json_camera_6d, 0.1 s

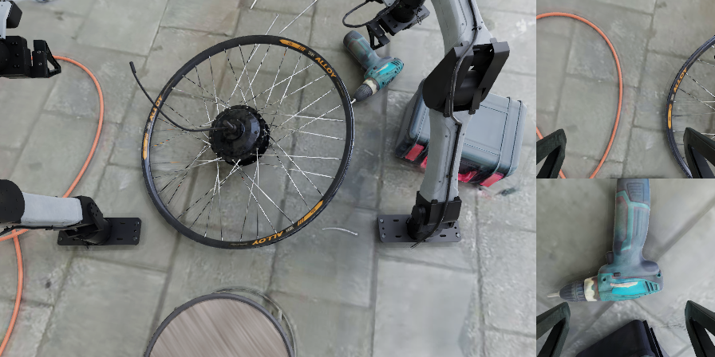R 314 -374 858, -2 18 98, 82 -57 12, 98. L -473 -219 654, -1 -9 100, 100 -3 0, 98. Camera 841, -1 -35 -94
{"right": {"position": [0.314, -0.374, 0.858], "rotation": [-0.578, -0.804, 0.137, 0.816, -0.566, 0.120], "gripper": 0.098}, "left": {"position": [-0.473, -0.219, 0.654], "rotation": [-0.025, -0.995, -0.092, 1.000, -0.026, 0.004], "gripper": 0.098}}

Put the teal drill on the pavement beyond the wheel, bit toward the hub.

{"right": {"position": [0.314, -0.370, 0.870], "rotation": [-0.579, -0.800, 0.158, 0.815, -0.564, 0.130], "gripper": 0.098}, "left": {"position": [-0.473, -0.219, 0.654], "rotation": [-0.025, -0.995, -0.092, 1.000, -0.026, 0.003], "gripper": 0.098}}
